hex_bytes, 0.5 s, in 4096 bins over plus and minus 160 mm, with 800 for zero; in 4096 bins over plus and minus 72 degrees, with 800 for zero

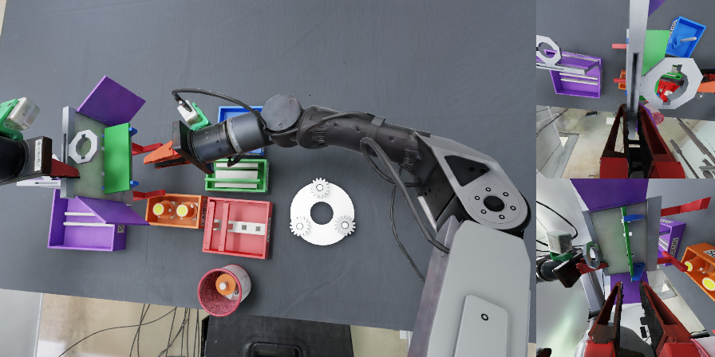R -281 457 94, -97 7 -23, 11 97 -21, 21. L -403 397 70, 9 100 -3, 99 -8 14, 12. Camera 676, -19 97 13, 98 19 0

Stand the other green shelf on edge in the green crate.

84C7E090F8087EE72EBD162785E79881B7E05ADFFF
